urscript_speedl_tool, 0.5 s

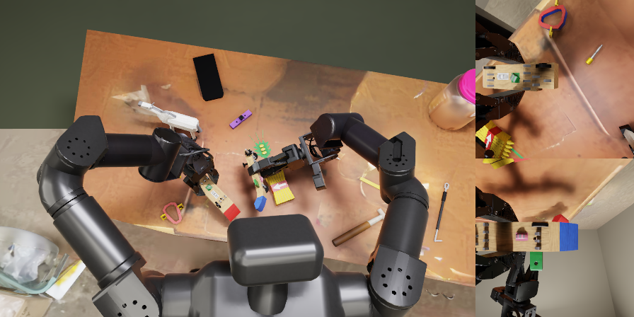R 61 1190 357, -91 31 -28, -32 -95 1, 46. L -86 1222 323, 19 97 -18, 71 0 71, 46. Camera 1315, 1 95 32, 100 -1 0

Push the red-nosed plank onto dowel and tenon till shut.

speedl(in_tool([0.000, 0.000, 0.000, 0.00, 0.00, 0.00]), a=5) # right
rq_move(255) # right
speedl(in_tool([-0.005, -0.025, 0.009, 0.15, -0.01, 0.57]), a=5) # left
rq_move(254) # left
